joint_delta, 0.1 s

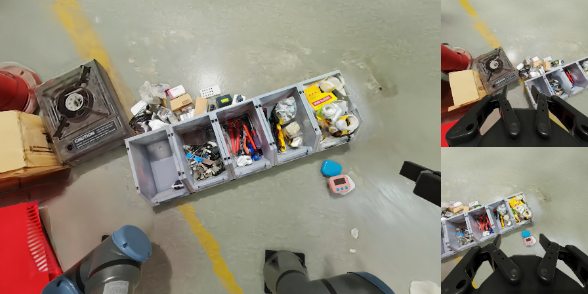R joints -74 -54 -113 -77 82 12, 370 -378 403, 44 -2 -90, 0 -100 2, 88. L joints -46 -52 -112 -85 69 38, 371 346 414, 48 -3 -87, 0 -100 3, 58. Camera 348 -75 653, 13 4 -99, 7 -100 -4

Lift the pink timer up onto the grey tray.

R438480437536536415500 L434502472474474439484
